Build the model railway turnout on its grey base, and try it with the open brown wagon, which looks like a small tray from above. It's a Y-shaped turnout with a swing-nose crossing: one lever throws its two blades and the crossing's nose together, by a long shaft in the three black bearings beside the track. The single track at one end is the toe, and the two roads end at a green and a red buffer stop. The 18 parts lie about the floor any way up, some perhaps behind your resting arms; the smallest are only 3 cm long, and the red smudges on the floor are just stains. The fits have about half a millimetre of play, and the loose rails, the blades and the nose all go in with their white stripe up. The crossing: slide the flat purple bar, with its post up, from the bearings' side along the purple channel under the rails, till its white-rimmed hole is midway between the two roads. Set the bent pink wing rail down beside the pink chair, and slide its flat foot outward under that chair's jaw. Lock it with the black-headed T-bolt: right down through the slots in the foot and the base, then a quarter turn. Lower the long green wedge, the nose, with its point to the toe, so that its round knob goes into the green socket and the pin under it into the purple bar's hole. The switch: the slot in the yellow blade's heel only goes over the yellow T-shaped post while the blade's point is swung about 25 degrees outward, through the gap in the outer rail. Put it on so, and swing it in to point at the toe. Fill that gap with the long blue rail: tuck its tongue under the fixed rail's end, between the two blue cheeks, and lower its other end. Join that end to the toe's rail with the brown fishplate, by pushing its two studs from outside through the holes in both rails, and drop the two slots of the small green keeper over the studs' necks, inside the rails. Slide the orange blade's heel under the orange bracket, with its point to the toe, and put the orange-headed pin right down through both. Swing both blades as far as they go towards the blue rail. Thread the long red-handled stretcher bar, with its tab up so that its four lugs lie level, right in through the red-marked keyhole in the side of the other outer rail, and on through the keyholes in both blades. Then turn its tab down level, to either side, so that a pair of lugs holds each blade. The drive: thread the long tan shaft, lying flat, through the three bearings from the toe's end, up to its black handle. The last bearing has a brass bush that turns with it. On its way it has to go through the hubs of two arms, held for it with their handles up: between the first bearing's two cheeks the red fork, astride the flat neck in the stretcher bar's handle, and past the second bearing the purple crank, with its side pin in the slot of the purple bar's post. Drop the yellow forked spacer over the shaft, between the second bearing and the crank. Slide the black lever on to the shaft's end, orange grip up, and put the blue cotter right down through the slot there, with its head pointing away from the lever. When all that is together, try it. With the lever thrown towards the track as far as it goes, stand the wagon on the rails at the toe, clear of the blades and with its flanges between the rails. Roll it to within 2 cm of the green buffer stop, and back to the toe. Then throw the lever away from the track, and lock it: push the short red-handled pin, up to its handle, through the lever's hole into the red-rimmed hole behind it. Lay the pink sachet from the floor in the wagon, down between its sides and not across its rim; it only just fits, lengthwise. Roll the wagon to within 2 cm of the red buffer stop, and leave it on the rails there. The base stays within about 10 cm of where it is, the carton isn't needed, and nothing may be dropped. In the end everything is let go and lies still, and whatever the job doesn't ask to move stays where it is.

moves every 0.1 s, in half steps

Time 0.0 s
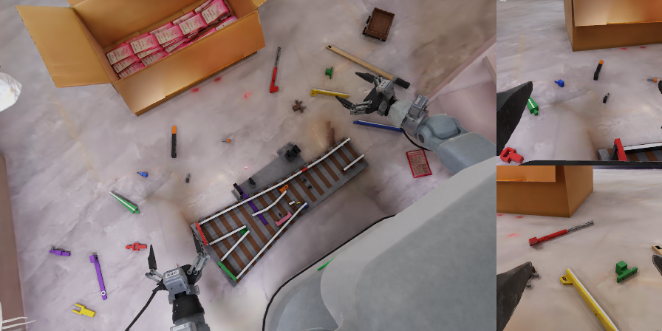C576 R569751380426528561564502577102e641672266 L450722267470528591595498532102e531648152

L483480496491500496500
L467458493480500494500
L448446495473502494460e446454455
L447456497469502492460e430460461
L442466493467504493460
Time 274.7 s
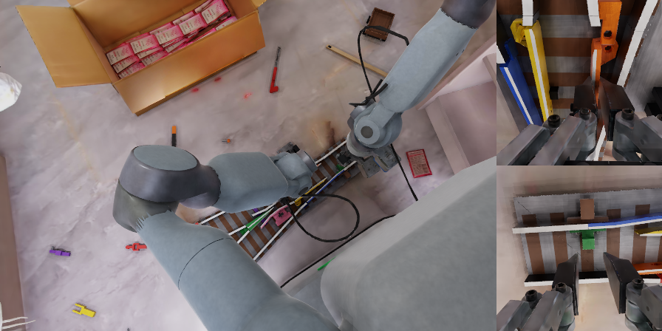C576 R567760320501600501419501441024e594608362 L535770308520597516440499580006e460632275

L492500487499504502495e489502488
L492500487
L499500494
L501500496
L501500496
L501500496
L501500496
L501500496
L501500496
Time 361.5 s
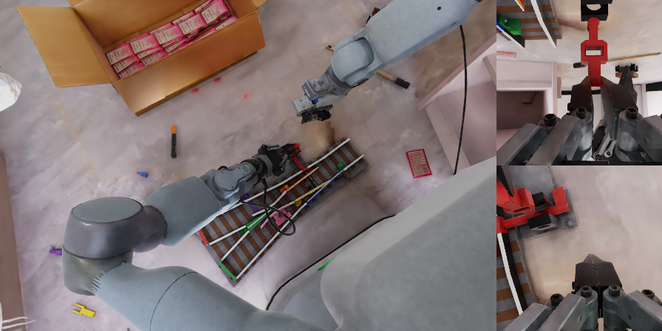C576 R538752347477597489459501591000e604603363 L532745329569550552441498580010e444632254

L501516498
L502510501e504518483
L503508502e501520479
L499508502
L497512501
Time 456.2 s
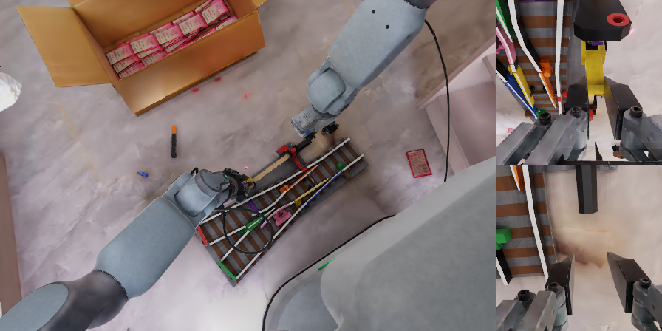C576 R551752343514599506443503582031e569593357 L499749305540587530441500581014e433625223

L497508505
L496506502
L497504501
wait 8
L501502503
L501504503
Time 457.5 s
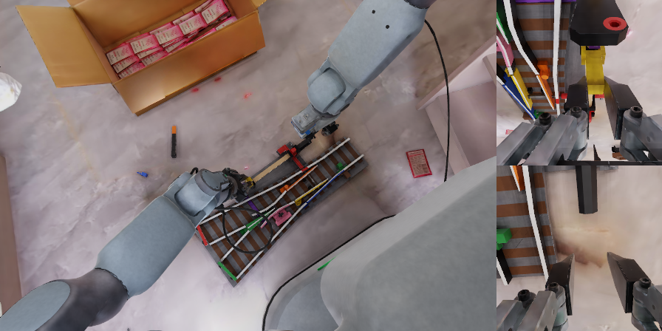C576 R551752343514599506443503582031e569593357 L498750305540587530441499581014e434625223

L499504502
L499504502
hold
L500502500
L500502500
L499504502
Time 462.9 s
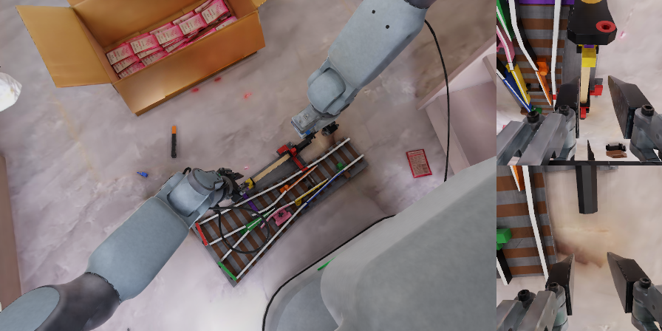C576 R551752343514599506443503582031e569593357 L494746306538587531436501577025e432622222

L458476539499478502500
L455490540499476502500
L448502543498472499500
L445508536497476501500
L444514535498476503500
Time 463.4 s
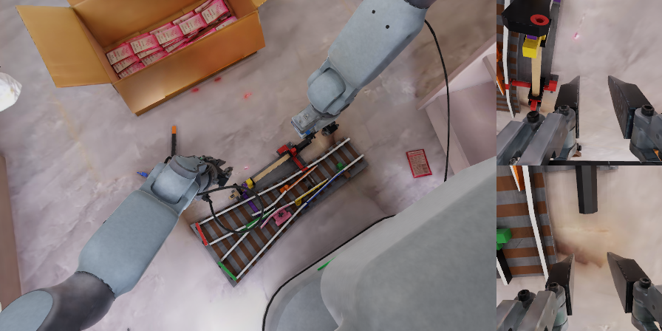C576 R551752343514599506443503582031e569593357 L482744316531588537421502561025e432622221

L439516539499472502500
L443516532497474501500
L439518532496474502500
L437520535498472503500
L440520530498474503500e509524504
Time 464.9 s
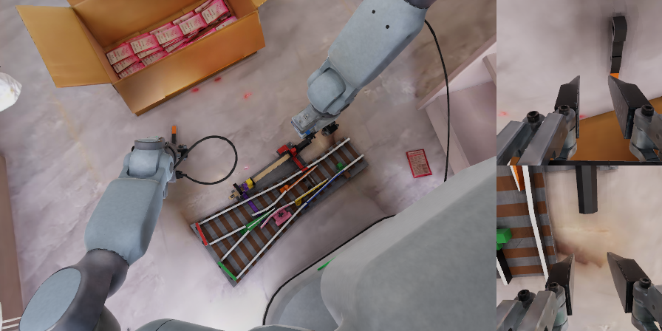C576 R551752343514599506443503582031e569593357 L445757334503590544400501505025e438634228

L475524503499490502500
L479518503499492502500
L484516502e503502514
L486514503500496500500e503500514
L484516499497494501500
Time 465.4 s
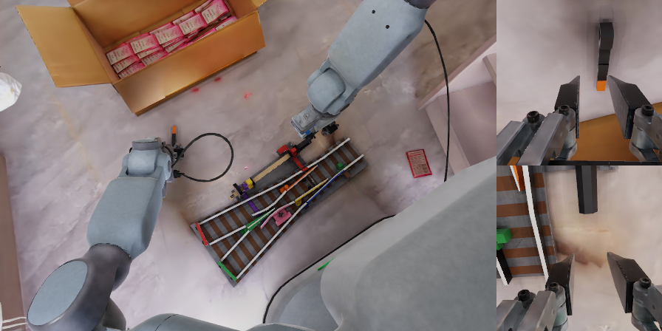C576 R551752343514599506443503582031e569593357 L441761334500590544400501499025e439636230

L484514502499494502500
L487514501
L491510499
L494506498
L498504499
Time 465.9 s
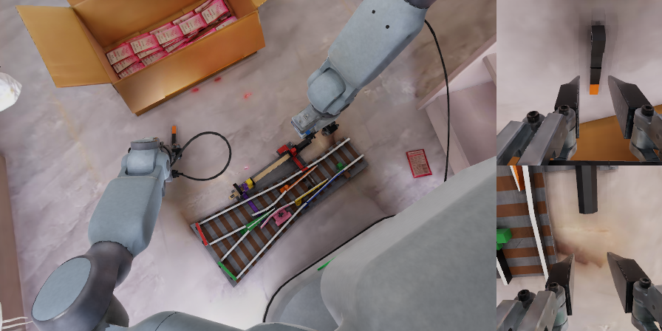C576 R551752343514599506443503582031e569593357 L439762335499590544400500497025e440637232

L498504499
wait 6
L498516503
L497532505500498500500
L497526501
L494522498
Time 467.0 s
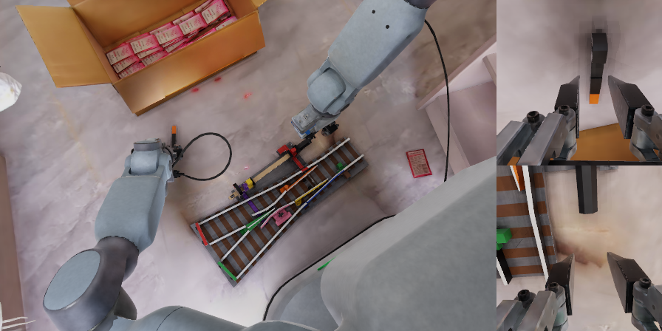C576 R551752343514599506443503582031e569593357 L439767336498590544400500496025e442639234

L493520503
L496524502
L497518498
L496514499
L498512503
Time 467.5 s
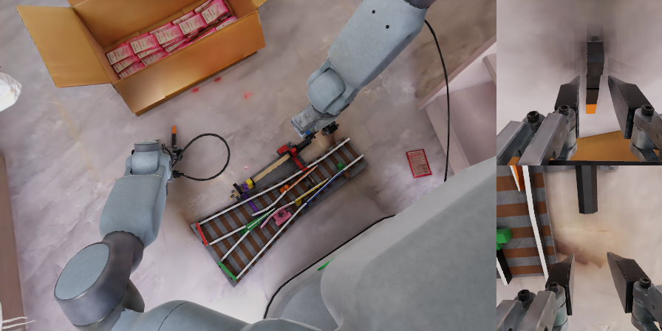C576 R551752343514599506443503582031e569593357 L438771337498590544400500496025e444642237

L501510503
L499512502
L499514502
L501512503
L500506500
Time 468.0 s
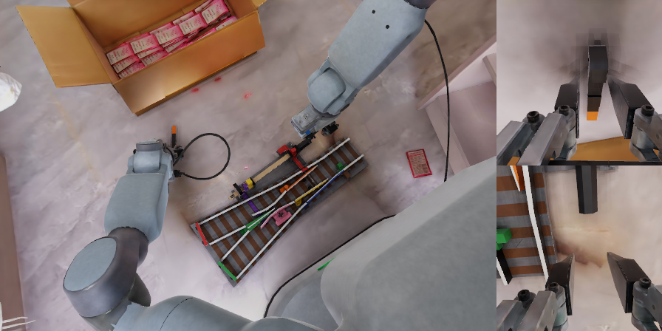C576 R551752343514599506443503582031e569593357 L438774338498590544400500496025e446643239

hold
hold
hold
L499502497500500500476
L499502497500500500476
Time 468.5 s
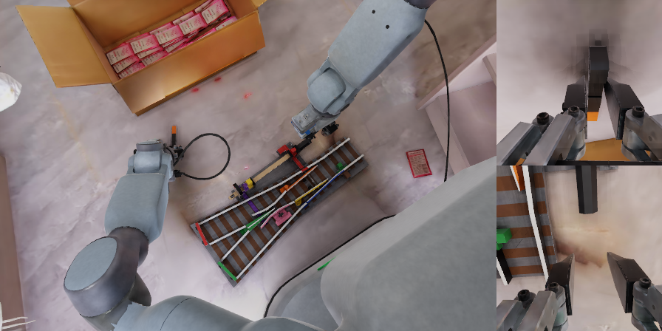C576 R551752343514599506443503582031e569593357 L438774338498590544400500496014e446643239

L499500497500500500485
L498500499500500500490
L498500499500500500490
L499500497500500500490
hold
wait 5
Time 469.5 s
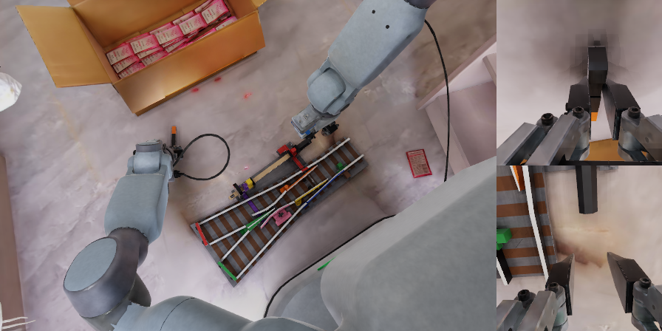C576 R551752343514599506443503582031e570592356 L438774337498590544400500496012e446643238

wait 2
R497470501497494501500 L528488504505504496490
R494440501496488499500 L558476507509510494490
R494424506494488501500 L573470509510514492490
R496448502497492501500 L554478509508510495490
R492450505497490501492 L552478508509508494490
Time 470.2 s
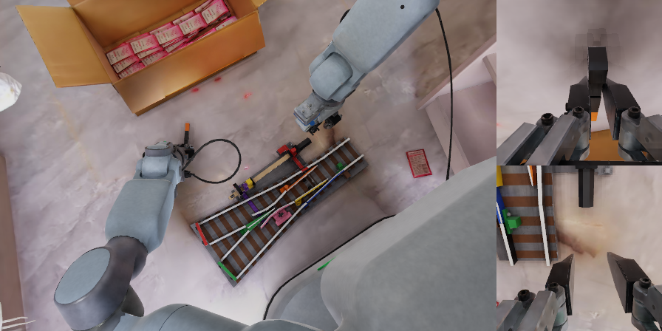C576 R549739343513599504436505577030e571580356 L450769338505587550400504504012e444642234

R485440505494484501492 L561474506512508493490
R478428512493482503494 L571470508513510492490
R486452510496488502500 L552478508509508494490
R478460512494486501500 L549476508510506495490
R469458511491480499500e516474498 L559472508513506494490
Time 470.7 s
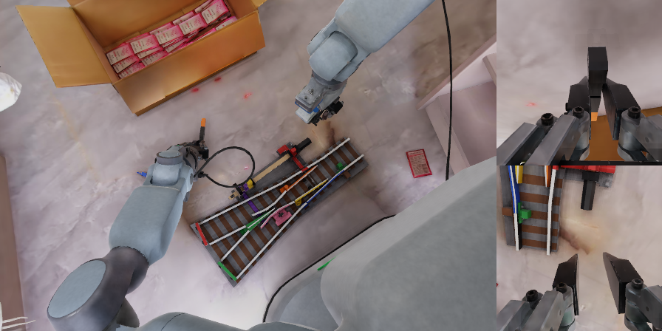C576 R545727344512599499426510566023e572569354 L463763339513581557401508511012e442641230

R455450525493478503500e522474500 L574470507514508493490
R465468518495488504500 L552478508510506495490
R465480518495486504500 L548478507510504495490
R460486517492480502500e507510507 L557472508513504494490
R452484526493478503500e509516508 L573468509516506494490
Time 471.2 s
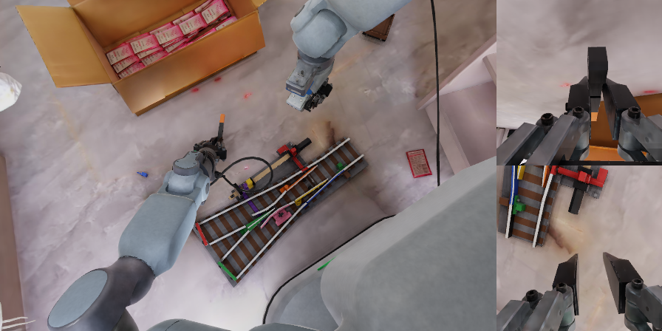C576 R536720348511599494415513552023e574567354 L478757341519574565402511517012e443642226

R461492515495488504500 L551476507510504495490
R468500513493486503500 L547478504510502495490
R468506513492480502500e501532510 L554470509515502495490
R461508520492478502500e501540513 L574468507517504492490
R469506511493488503500 L551478507512502493490e511518486
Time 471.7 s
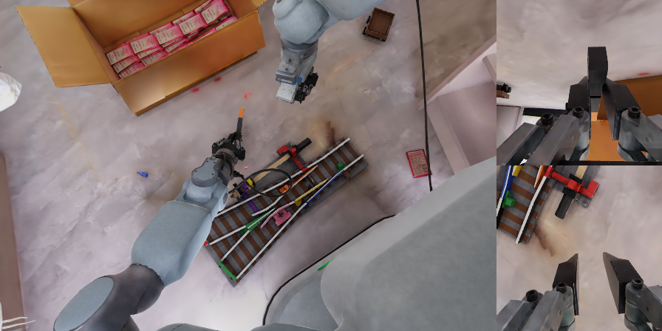C576 R529720352511599489408514537023e575573356 L491751342524565572403513521012e444644223

R477508509494486501500 L549480506510502495490e514520485
R482512505492480502500 L559468512517500496490
R481516507492478502500e505540510 L578464512519500493490
R490510508494486501500e517536514 L557476508512502493490
R490504501 L551478507512500496490
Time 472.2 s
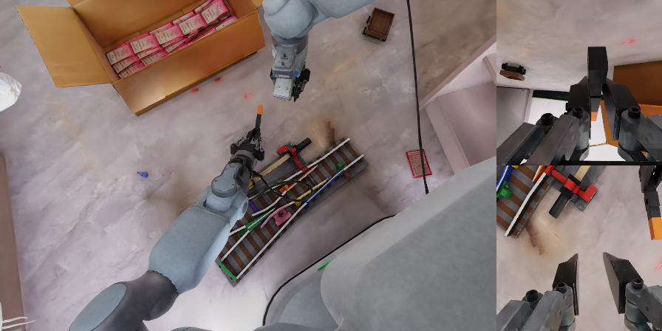C576 R525722353512598485404515523023e575579357 L504745343526555579403513522012e447649221

R494500501 L556470510517498496490
L577470507516500494490
Re518516509 L554480504510500495490
Re522518510 L543482504509500497490
R497500498 L537482505510498499490
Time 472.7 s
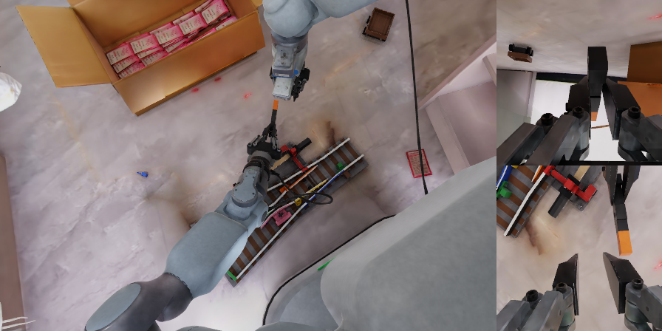C576 R525722353512598485404515522023e578581359 L516740344526545585403513523012e451653221

L542482506509500497490
L536486504507500497490
Re515512507 L523488505506498499490
Re517514506 L523490505506500499490
R498502496 L521490504506500499490
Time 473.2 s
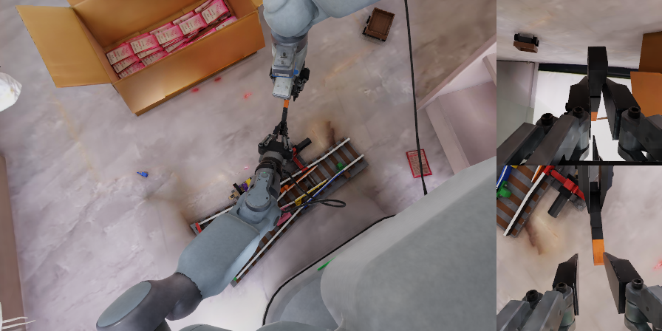C576 R525722353512598485404515522023e580583359 L522737345526540588403513523012e454656221

L517492504
L515494503504500498490
L518490505
Re511510505 L512494503
Re511510505 L505498503e508508495
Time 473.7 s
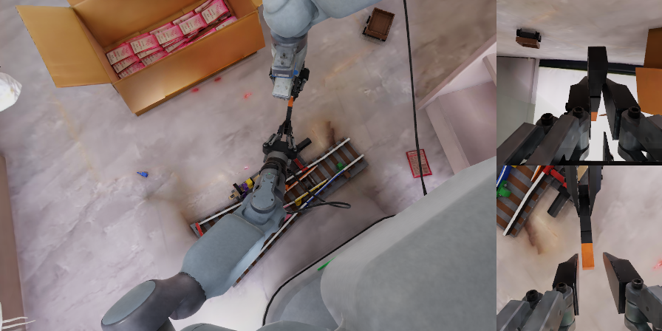C576 R525723353512598485404515522023e580584360 L525736345526539588403513523012e455657221

L505496503e508508495
L502496504
L501494506
L501494506
L501494506
L501494506
L501496506
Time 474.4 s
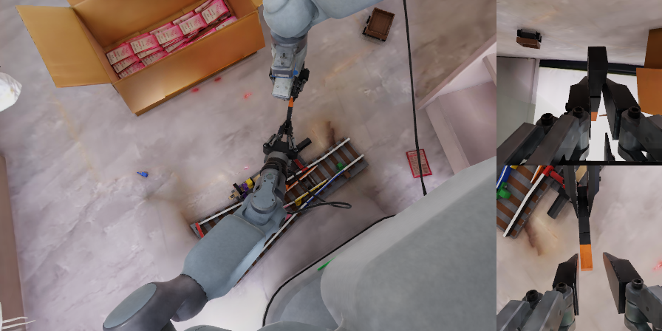C576 R525723353512598485404515522023e581585360 L525736345526539588404513523012e456658221

L502496504
hold
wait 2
R502508497
R507516493
R508522491
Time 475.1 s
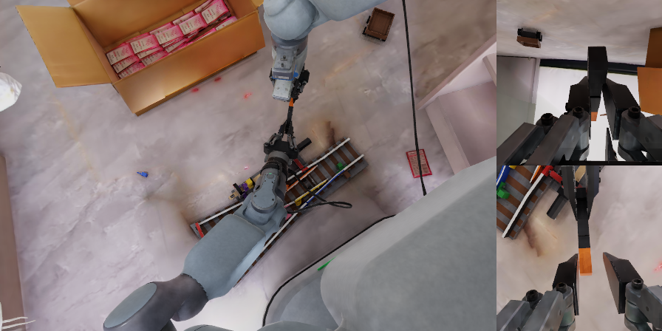C576 R525724352511598485404515523023e581586360 L525736345526538589404513523012e456658221

R512522489498502499500
R510522492
R506520494
R503518499
R501516498e506522502
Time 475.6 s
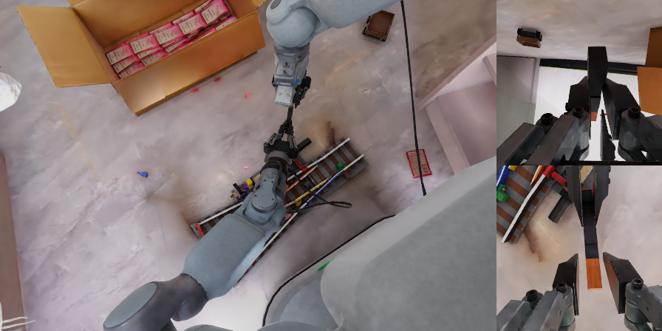C576 R527729351512598484404515523023e581589360 L525736345526538589404513523012e456658221

R501514498e508520503
R499512494
R499512497
R498508499
hold
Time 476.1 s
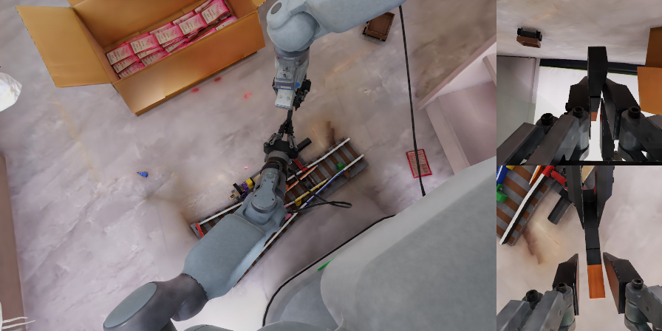C576 R527732350512598484404516524023e582592361 L525736345526538589404513523012e456658221

hold
hold
R500500500500500500477
R500500500500500500477
R500500500500500500486
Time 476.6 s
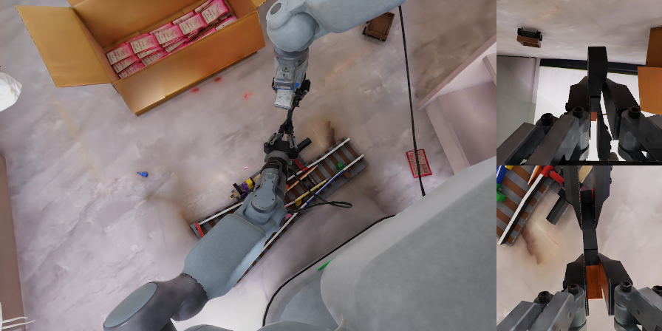C576 R527732350512598484404515523012e581592361 L526736345526538589404513523012e456658221

R500500500500500500489
R500500500500500500489
R500500500500500500489
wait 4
L500502500502498501514
L500502500502498501508
L496496483500500500506
L490494467
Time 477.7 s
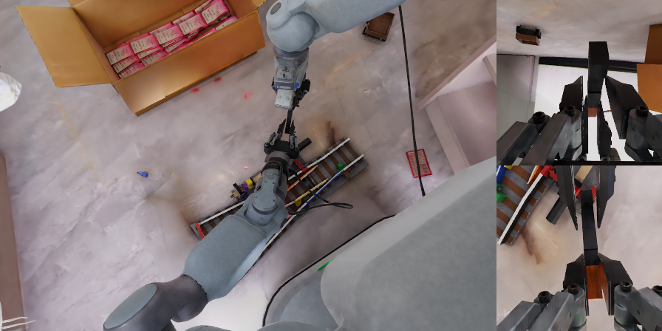C576 R527732350512598484404515523012e581592361 L525734344525537589403512522020e455657220

L491492463
L499496476
L499496480
L497496479
L496498476
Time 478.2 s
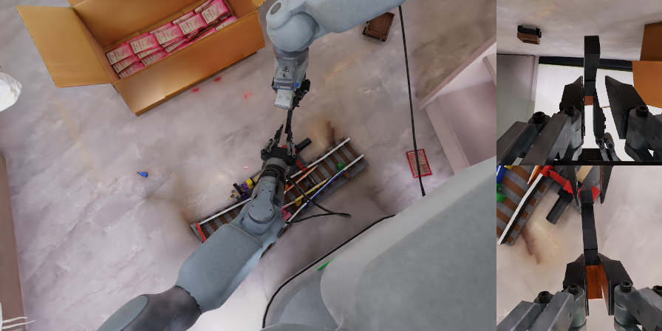C576 R527732350512598484404515523012e581592361 L523732340525537589403512522020e453655216

L500500478
L499500480
L499498480
L499498480
L500502486
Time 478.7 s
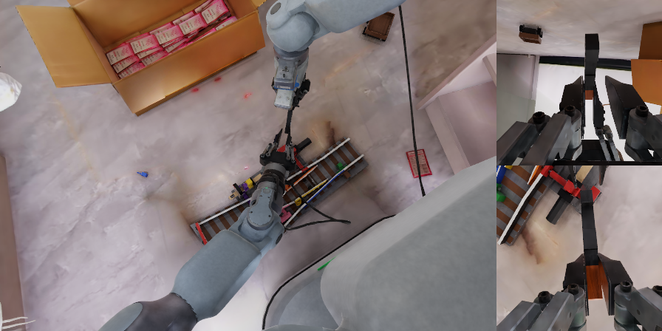C576 R527732350512598484404515523012e581592361 L522731336525537589403513522020e451653213

L501504491
L502504494
L502504494
L500504493
L500506493
L501504496
L501504496
L501504496
L501504496
L501504496
L501504496
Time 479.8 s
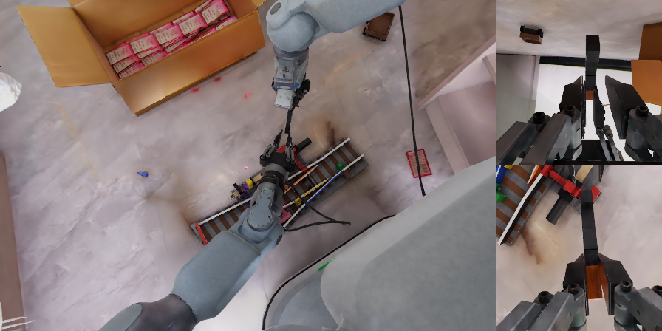C576 R527732350512598484404515523012e581592361 L523731336526538589403513522020e451653213

L499504497
hold
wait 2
R500498500508486503490
R497496501515474507490 L500502500
R496494495516470508490 L499504504493514500500
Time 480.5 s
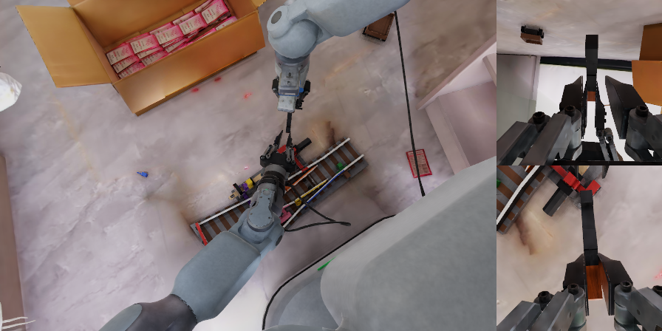C576 R526731351510599492401511513012e581589360 L524732335528539588404514525020e451652214

R498492496516470508490 L499504509486526500500
R498492496516468508490 L483498522484528502513
R498492496518468509490 L488496523483530501513
R498494496518470509490e503486499 L486498522482530502510
R500494493516470508490e504490501 L483500522483530504500
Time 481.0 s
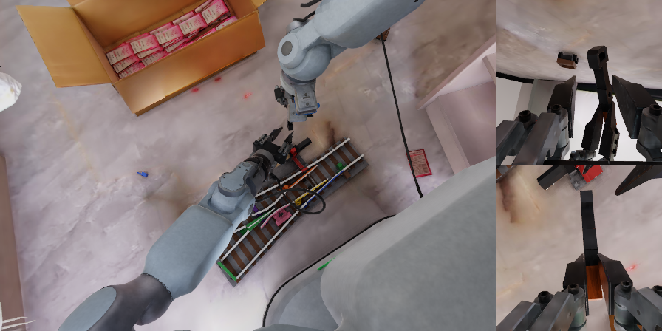C576 R525730351502599510401503486012e579584359 L524733337550552569414520547032e444644222

R497494493515470507490 L488502523484530502500
R498492496516470508490 L490502522484528502500
R498492496518470509490 L488502523482528502500
R500494493516470508490 L488502523482530502500
R500494493515470507490e504500501 L488500526484530502500
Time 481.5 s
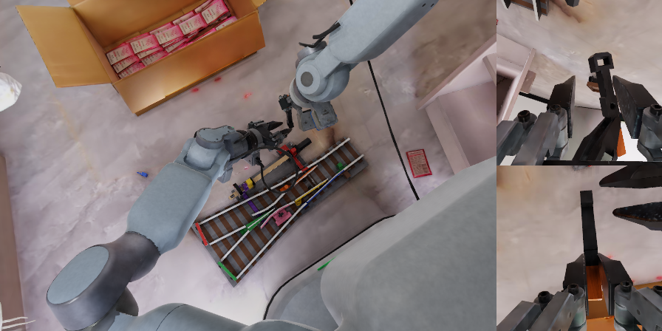C576 R524728351489596524408500460012e577581358 L524733340567561543431530566033e443639237

R499494497517470506490e508502503 L486504525484528502500
R501496496516472508490 L486506522482528502500
R501496491516470508490 L485506523482530502500
R503498495509482504490 L484504521491516503500
R505500496e513508506 L483504515
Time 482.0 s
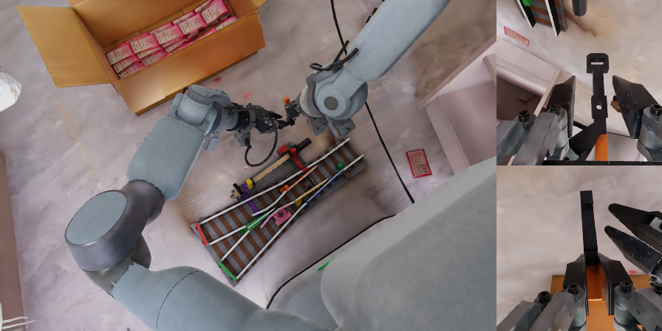C576 R524727350478592533419501442012e576581358 L522734343573565520446538575033e447636255

Re517508506 L493506500
hold
hold
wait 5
L506506506502502501500
L512514510503504499500
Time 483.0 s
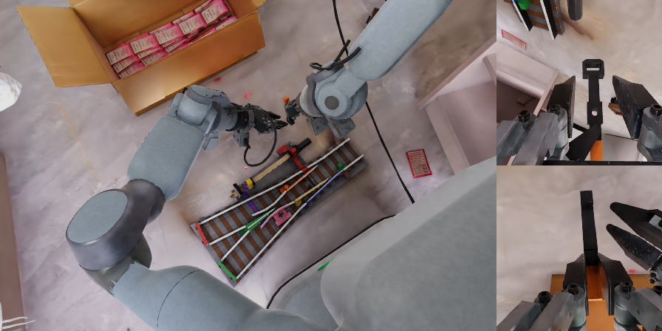C576 R524727350478592533419501442012e578582359 L522735344573566520446537575033e448636255

L512510508
L509512504
L509510504
L515510503
L512510503
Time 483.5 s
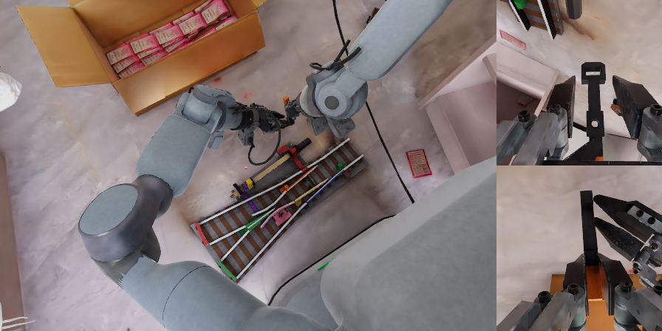C576 R524727350478592532419501442012e578582359 L525738345573565520447537576033e450638258

L509508504
L509506504
L508508503
L506506502
hold
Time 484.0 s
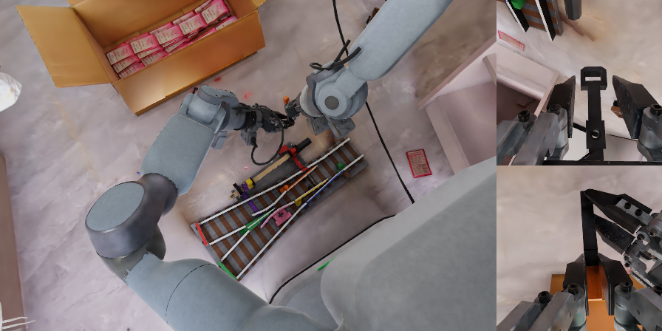C576 R524727350478592532419501442012e578582359 L527739346573565520447537576033e452639259

hold
hold
L502498501500500500468
L500498500500500500468
L500498500500500500479
